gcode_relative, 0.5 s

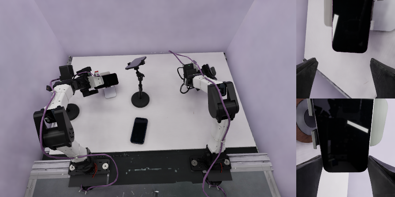R 445 -371 93, 48 -73 -48, 5 -52 85, 71. L 431 317 145, 63 -45 -63, -77 -25 -59, 87. Camera -185 7 963, 52 -1 -85, -3 -100 -1

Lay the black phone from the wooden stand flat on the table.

T1 G91 G1 X-36.0 Y45.8 Z4.7 A7.0 B0.2 C0.2 S30.3
T2 G91 G1 X-10.7 Y-30.6 Z36.0 A-7.4 B6.5 C9.3 S86.6
